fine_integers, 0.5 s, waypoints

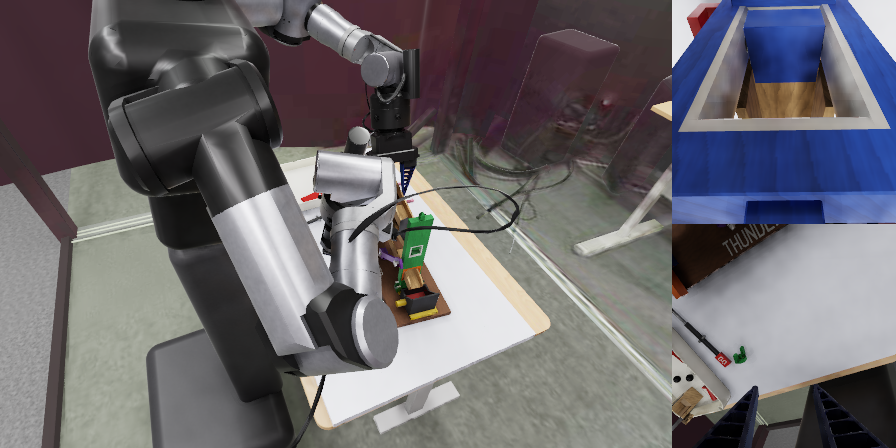R 187 -80 171, 6 33 -94, -54 -78 -31, 43. L 376 -14 197, -5 -37 -93, 99 -13 -1, 42. Camera -19 -605 821, 26 64 -72, 92 -38 0
18657,-8049,17143,-26874,8038,540,4253,37648,-1366,19744,21485,18975,-4217,4198

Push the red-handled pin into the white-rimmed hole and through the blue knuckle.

18661,-8049,17145,-26874,8034,544,4251,36868,1897,24634,21660,18812,-4058,4174
